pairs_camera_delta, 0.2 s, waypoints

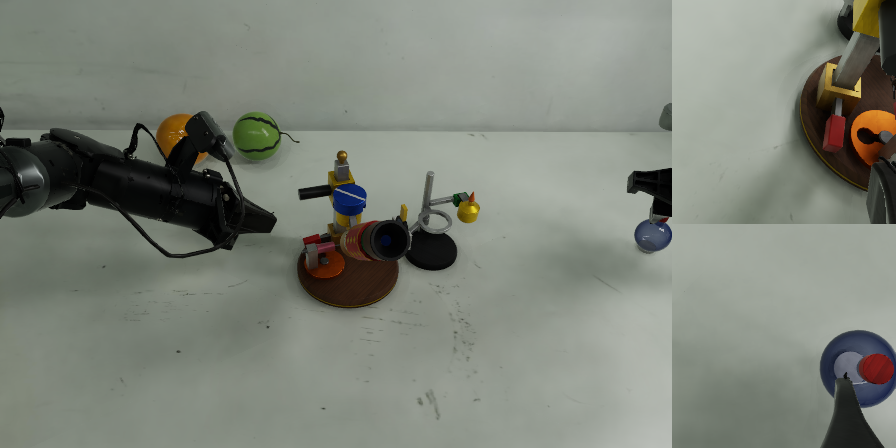R 411 -12 693, 11 34 93, 97 18 -18, 30. L -85 -4 668, 78 23 58, 41 50 -76, 0. Camera 527, 1 -74 -67

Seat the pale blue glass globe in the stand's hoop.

R: position x=+2 y=-3 z=+10 rotation rx=+1.3 ry=+0.0 rz=-0.1 grip=+1 | L: rotation rx=-0.1 ry=+0.1 rz=+0.1
